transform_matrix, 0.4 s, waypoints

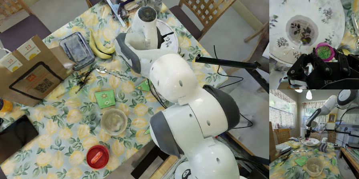R 661 -324 124, 17 0 -99, 16 99 3, 58. Camera 364 -5 1060, 13 -14 -98, -73 -68 0
matrix: -0.973 0.164 0.165 0.661 0.166 0.986 0.000 -0.324 -0.163 0.027 -0.986 0.124; gripper: 0.058

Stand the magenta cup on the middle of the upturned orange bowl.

matrix: -0.984 0.018 0.175 0.594 0.018 1.000 0.000 -0.169 -0.175 0.003 -0.985 0.141; gripper: 0.017
